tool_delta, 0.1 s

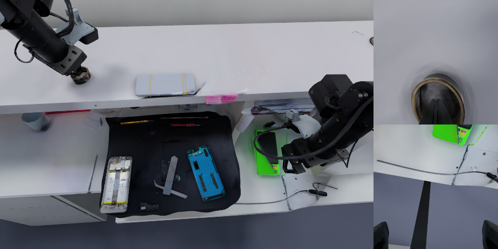R 301 468 202, 0 100 -1, 96 0 27, 82. L -274 359 405, 3 93 36, 85 17 -49, 1. Camera 570, 2 83 56, 100 -3 0

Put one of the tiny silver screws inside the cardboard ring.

R500500500500500500499 L500500500500500500515
